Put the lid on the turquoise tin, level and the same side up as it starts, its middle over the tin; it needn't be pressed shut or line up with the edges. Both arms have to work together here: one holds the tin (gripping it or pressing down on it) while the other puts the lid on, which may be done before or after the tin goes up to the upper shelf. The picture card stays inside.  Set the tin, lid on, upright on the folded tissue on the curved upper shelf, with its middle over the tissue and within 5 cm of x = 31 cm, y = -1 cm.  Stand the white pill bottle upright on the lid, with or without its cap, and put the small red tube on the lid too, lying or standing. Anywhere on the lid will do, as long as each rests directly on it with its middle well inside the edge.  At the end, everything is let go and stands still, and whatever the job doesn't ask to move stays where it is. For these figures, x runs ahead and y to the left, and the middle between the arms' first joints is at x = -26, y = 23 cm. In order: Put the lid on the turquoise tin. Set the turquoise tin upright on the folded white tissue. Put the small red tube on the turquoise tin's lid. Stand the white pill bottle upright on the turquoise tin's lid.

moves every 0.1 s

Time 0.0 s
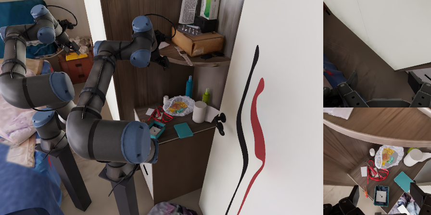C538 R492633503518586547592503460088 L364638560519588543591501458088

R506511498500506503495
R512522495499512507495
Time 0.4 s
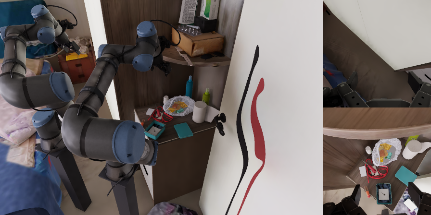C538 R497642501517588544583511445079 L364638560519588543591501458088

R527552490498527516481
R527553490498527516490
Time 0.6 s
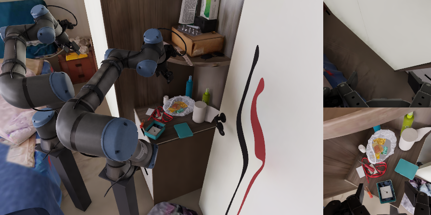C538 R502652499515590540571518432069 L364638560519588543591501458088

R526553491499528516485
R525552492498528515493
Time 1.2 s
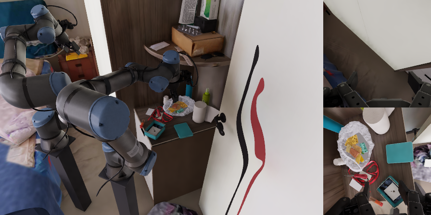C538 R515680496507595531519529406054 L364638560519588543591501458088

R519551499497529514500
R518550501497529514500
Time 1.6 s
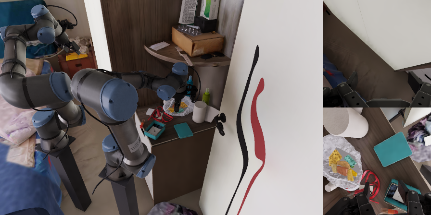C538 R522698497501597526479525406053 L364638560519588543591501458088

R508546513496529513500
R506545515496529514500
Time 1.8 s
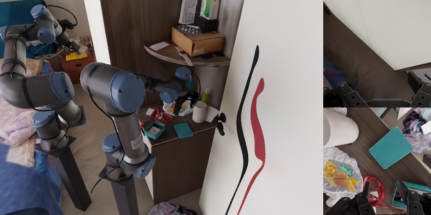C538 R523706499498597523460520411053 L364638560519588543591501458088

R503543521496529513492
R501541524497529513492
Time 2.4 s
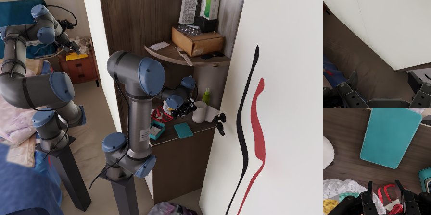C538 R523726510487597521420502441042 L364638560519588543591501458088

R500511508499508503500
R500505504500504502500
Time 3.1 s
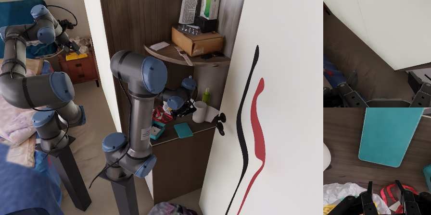C538 R523729512486597522416500445042 L364638560519588543591501458088

R499523501500503500500 L523515484
R498528501500503500500 L539525473500501500488
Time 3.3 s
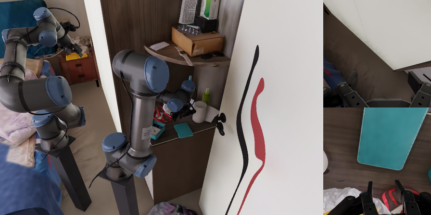C538 R523733512486597522415500447042 L369641556519588543591501458087

R498523500 L545530469500502500488
R502514494 L552533465500502500481
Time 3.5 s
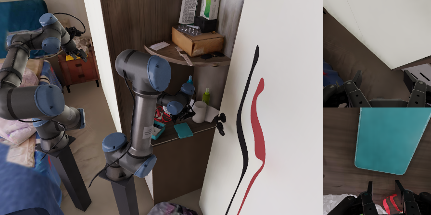C538 R523737512486597522415500448042 L378647550520588542590501457075

R505508488 L553534464500502500492
R508503484 L553534463500501500486
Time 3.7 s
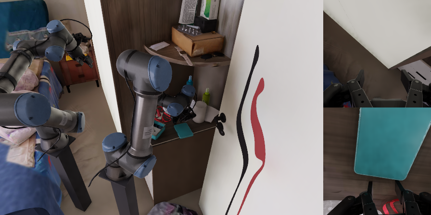C538 R524738510486597522415500448042 L385652545520588542590501456067

R508501484 L553534463500502500493
R508500486 L553534464500501500490
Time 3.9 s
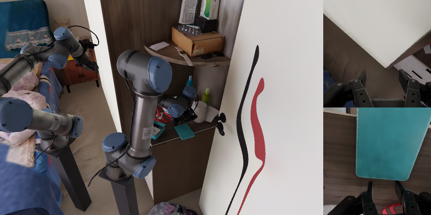C538 R526738507486597522415500448042 L397659537520588542589501455060

R506500488 L553535464500502500495
R503500493 L553535464500501500494
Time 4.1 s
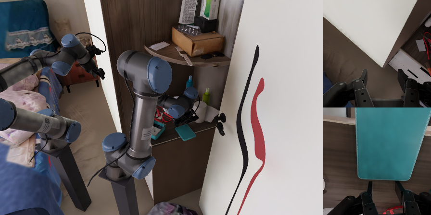C538 R527738506486597522415500448042 L405664532521588542589501455057

R500500497 L553535464500502500500
R499489500 L553535464
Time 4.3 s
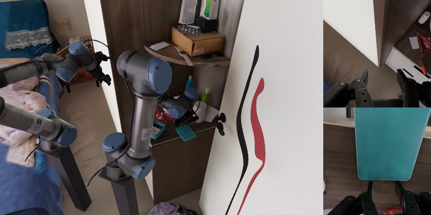C538 R527738505486597522415500448042 L417672523521588542588501453054

R498479500501500499500 L553535463499502500500
R500479490507496492500 L553535463
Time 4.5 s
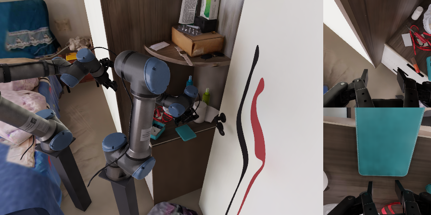C538 R527735505486597522415500448042 L424676518522588542588501453054

R502487479513491486500 L553535463500502500500
R504495468518487480500 L553535463500501500495
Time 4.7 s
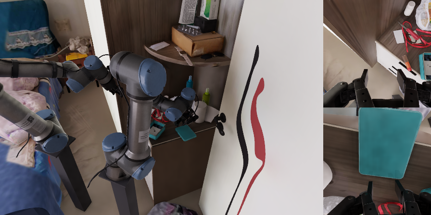C538 R527732500495595531419515443042 L436684510522588541587501452054

R505496466519485479500 L553535463500502500495
R504498464520485478500 L553534464500501500492
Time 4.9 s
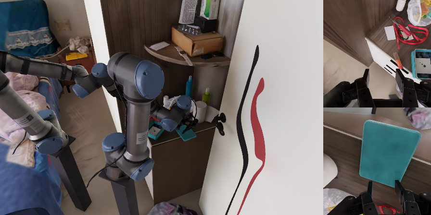C538 R528732494505590543428533439042 L446691503523588541587500451049

R504498464519485478500 L553534464500502500500
R504499464520486478500 L554534464500501499492
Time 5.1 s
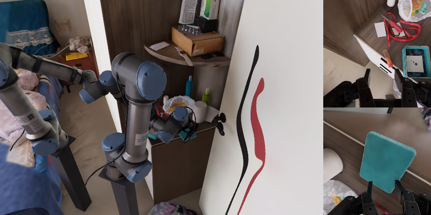C538 R529731487513583555440550438042 L455697497523588541587500450045

R504499464519485478500 L554534464500502499495
R504499464520485479500 L554534463500501500490
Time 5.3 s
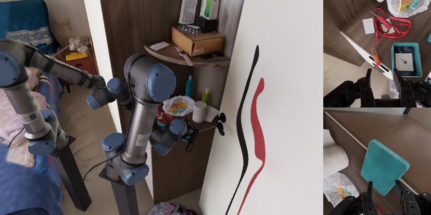C538 R530731481518573566454566440042 L465703490524588540586500449041

R503498464519485478500 L553534463500502500494
R503499465519486479494 L551532465500501500489
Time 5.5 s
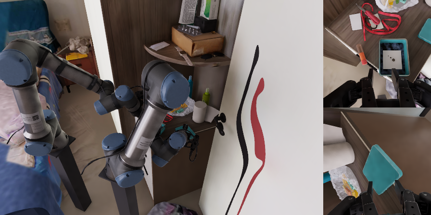C538 R531730474521561576470578445042 L474709483524588540586500448035

R502499465518486480494 L548531467500502500494
R501507470513490486494 L539524474500501500492
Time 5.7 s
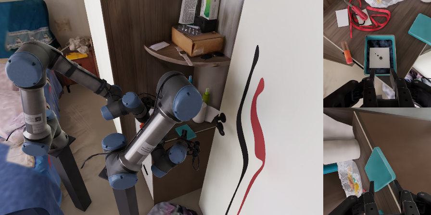C538 R531731468521550584484587452037 L483715477524588540585500447029

R498514472508494492500 L531520479
R497513485502498497500 L516510489
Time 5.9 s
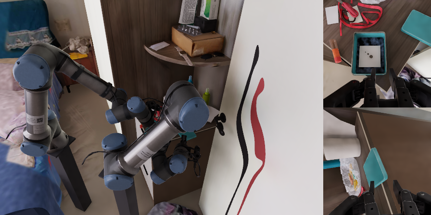C538 R531733464520546587489589456036 L488718474525588540585500447026

R499505493 L507505495
hold
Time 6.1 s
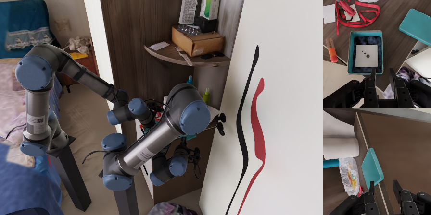C538 R531734463520546587490589456036 L489719473525588540585500447026

hold
hold
R502504510 L504510504
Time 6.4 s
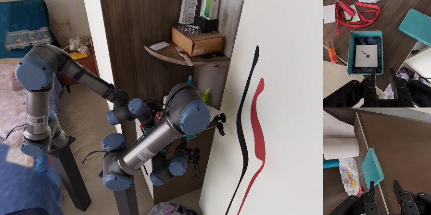C538 R531734463520546587490589456036 L489719473525588540585500447026

R505509520 L508521508
R506512525 L510529511
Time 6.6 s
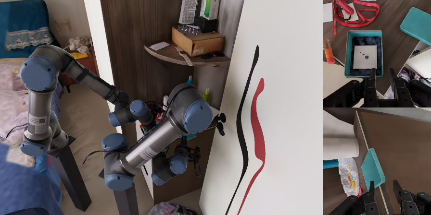C538 R531735466520545587490589456036 L490722474525588540585500447026

R505511521 L510527511
R504508515 L508522509
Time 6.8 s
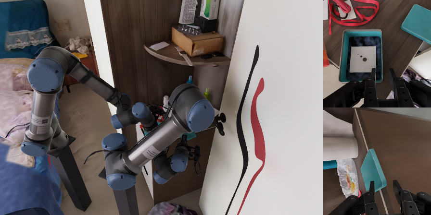C538 R533738471520546587490589456036 L492728477525588540585500447026

R503506512 L507518508
R502503506 L505513506
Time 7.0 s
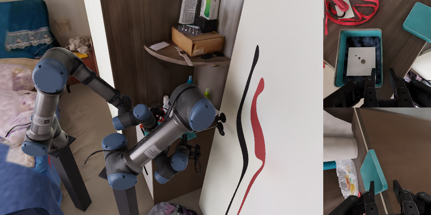C538 R533739473520546587490589456036 L493731478525588540585500447026

R501502503 L503510505
L502505503
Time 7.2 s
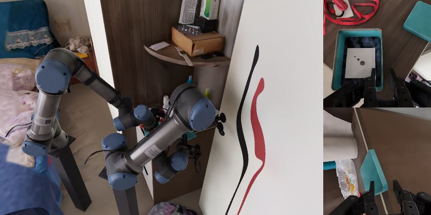C538 R533739473520546587490589456036 L493732479525588540585500447026

L501502501
R500501500500500500465 L501501501500499500474
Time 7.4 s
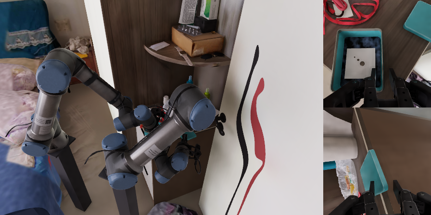C538 R533739473520545587490589456036 L493733479525588540585500447026

R500501500500500500465 L501500501500499500474
R500501500500500500465 L501500501500499500476
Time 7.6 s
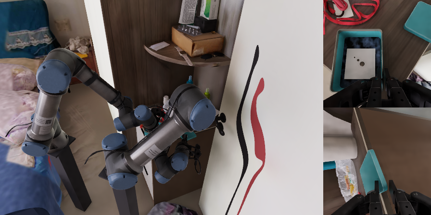C538 R533739473520546587490589456018 L494733479524588540585500448005

R500500501500500500480 L500500500500500500493
R500500500500500500487
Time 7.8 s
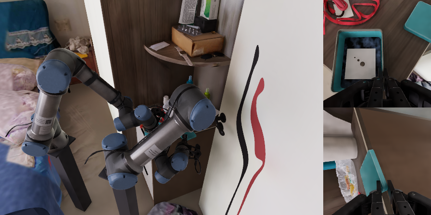C538 R533739473520545587490589456014 L494733479524588540585500448003

R500500500500500500487
R500500500500500500487
hold
R501491500 L499489498
R503482499 L498478496
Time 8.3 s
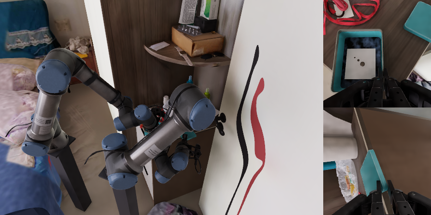C538 R533739473520546587490589456014 L493732479524588540585500448003

R506467499 L498458496500501500497
R507459498 L499446498
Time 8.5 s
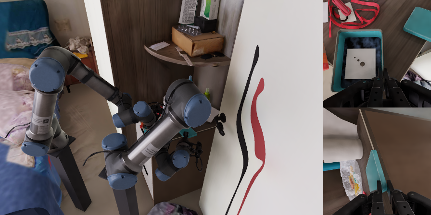C538 R535732473520546587490589455012 L493724478524588540585500448003

R504448498502500500490 L494443502500513500497
R499443498503499500490 L488450504500523500497
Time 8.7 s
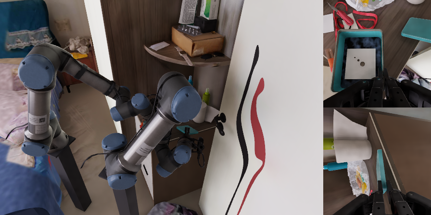C538 R536722472520545587490589456010 L492714478528589537580500440003

R490436499505498499491 L482460507500531500498
R483431499506497499492 L482464507500531499497
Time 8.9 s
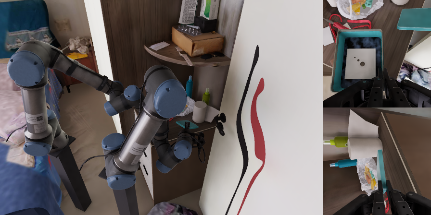C538 R535714472519543588490590458009 L489708479533589533571500429003

R478429499507496499492 L482467508500531499497
R478429499507496499492 L482467507500531500498
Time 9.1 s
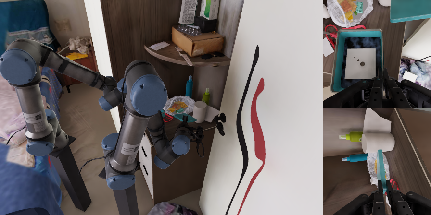C538 R530698472517538591492592463009 L485700481540588524551500414003

R478429499507496499492 L481465507500531500497
R478429498507496499492 L480463507500532500498
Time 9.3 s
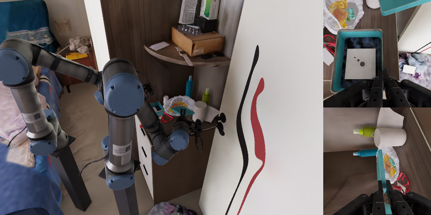C538 R526685472514534593493594467009 L482694482544589515533500406003

R479428496508496499492 L483450507500528499498
R479429496508496499492 L486440507500524500497
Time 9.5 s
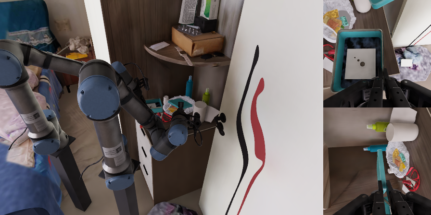C538 R522672471512529595495596471009 L479685483546588507515499401003

R480428496508497499492 L492430506501515500498
R480428496507496499492 L496430505501509500497
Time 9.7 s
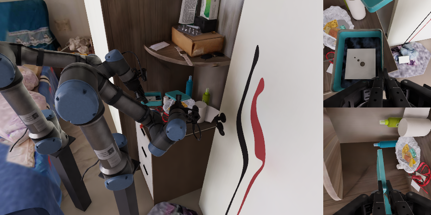C538 R518659471510525596496597476009 L477673485546589503506500400003

R482428498507496499492 L500430503
R482428501507496499492 L501430503
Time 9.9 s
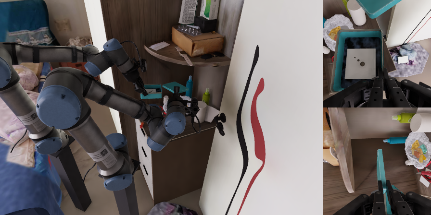C538 R516649470508522597497598479009 L477663485547589502504500400003

R484428507508497499492 L501430502500502500498
R485428510508496499492 L501429503500504500498
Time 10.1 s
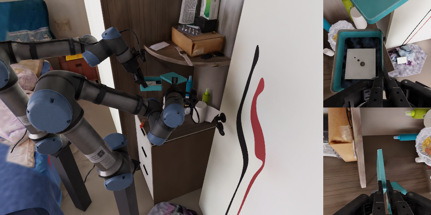C538 R513633472506516599498599484009 L478647486546589502503500400003

R487428514508496499492 L500430503500508500497
R488428515507496499492 L500430503500510499497
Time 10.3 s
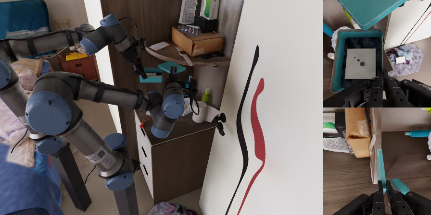C538 R510620474504511599498599489009 L478635486547589499498500400003

R482434516507496499492 L499434503500512499497
R475441516506497499492 L499438503500513500498
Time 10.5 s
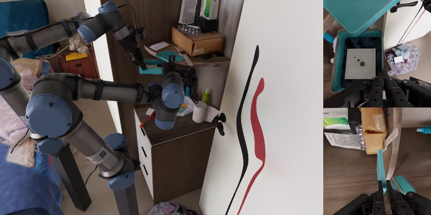C538 R507608477501507600499600493009 L477622487547588495490500400003

R467462513504498499492 L499450503500511500498
R465478510 L500461502500509500498
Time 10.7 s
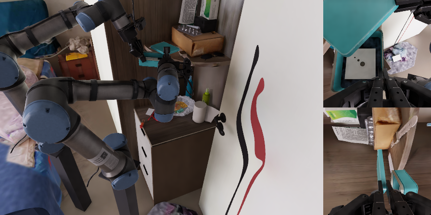C538 R502601480501504600500600496009 L477614487546588492483500401003

R477494504 L500481501500504500497
R490497502 L500492500
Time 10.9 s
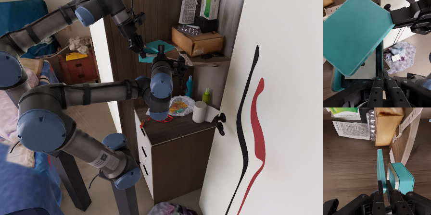C538 R497600480500504600500600496009 L477610487546588491481500402003

R499500500
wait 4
R493505502498500500492
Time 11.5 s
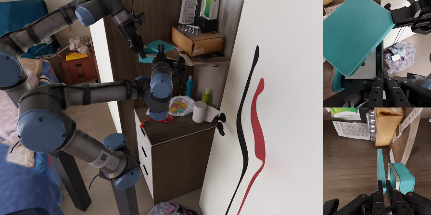C538 R497600480500504600500600496009 L477610487546588491481500402003

R486509504497501500492
R482511505497501500492
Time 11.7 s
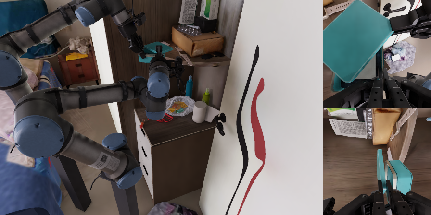C538 R494602481501507600500600493009 L477610487546588491481500402003

R484511505497501500492
R489509504
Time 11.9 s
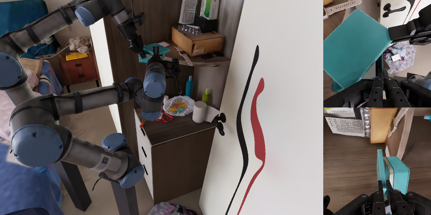C538 R492604482501508600499600492009 L477610487546588491481500402003

R492508502
R497504501
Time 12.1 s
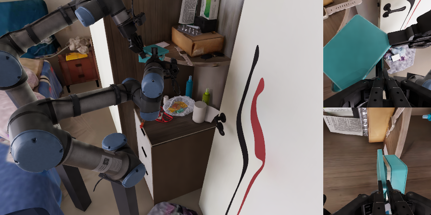C538 R490605483502509600500600491009 L477610487546588491481500402003

R499502500
hold
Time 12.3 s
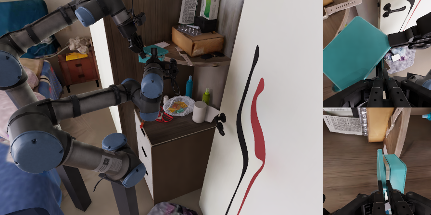C538 R490606483501509600500600491009 L477610487546588491481500402003

hold
R500500500500500500516
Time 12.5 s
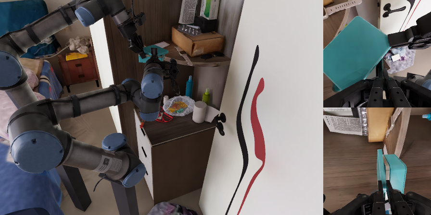C538 R490606483501509600500600491009 L477610487546588491481500402003

R500500500500500500516
R500500499500500500516
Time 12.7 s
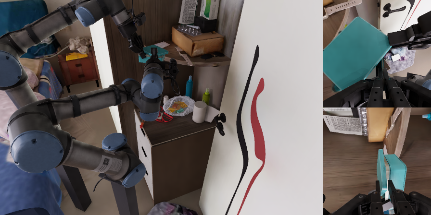C538 R490606483501509600500600491021 L477610487546588491481500402003

R500500499500500500507
R500499491
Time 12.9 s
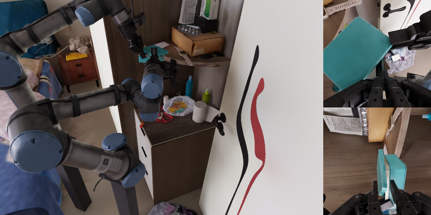C538 R490606482501509600500600491025 L477610487546588491481500402003

R500498483
R500497477
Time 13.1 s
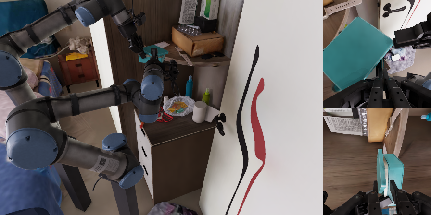C538 R490605479501509600499600491025 L477610487546588491481500402003

R500497478
R500498486
